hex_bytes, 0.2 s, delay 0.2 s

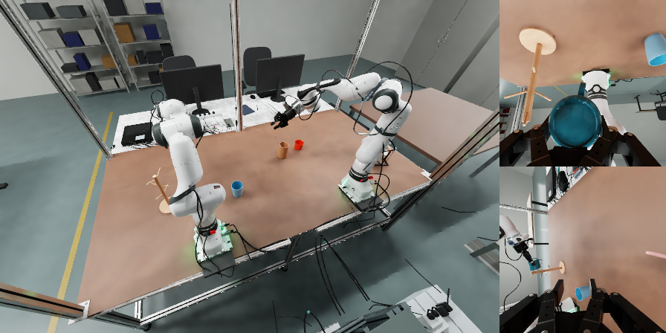R 171 750 1157, -78 59 -20, 56 81 20, 46. L -414 786 876, 20 51 -84, 98 -5 21, 72. Camera 1093, 0 71 71, 100 0 0

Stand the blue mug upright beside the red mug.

7CD76187B89682B8237EC74590F77E70C7DB7A0A41
